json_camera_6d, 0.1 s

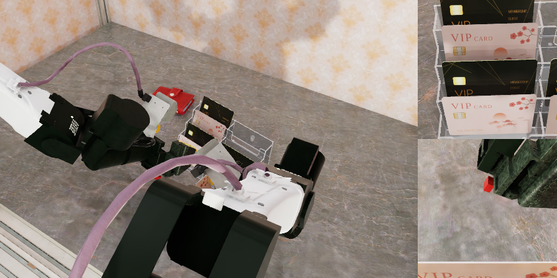R -17 94 674, -68 -4 73, 64 -51 57, 85. L -72 1 801, 60 -12 79, 74 45 -50, 92. Camera 652, 0 -74 -68
{"right": {"position": [-0.017, 0.094, 0.674], "rotation": [-0.353, -0.857, -0.376, 0.645, -0.514, 0.566], "gripper": 0.085}, "left": {"position": [-0.072, 0.001, 0.801], "rotation": [0.296, -0.886, -0.356, 0.743, 0.448, -0.497], "gripper": 0.092}}

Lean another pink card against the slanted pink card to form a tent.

{"right": {"position": [-0.018, 0.094, 0.674], "rotation": [-0.353, -0.857, -0.376, 0.645, -0.514, 0.566], "gripper": 0.081}, "left": {"position": [-0.074, 0.008, 0.804], "rotation": [0.309, -0.881, -0.359, 0.741, 0.459, -0.490], "gripper": 0.093}}
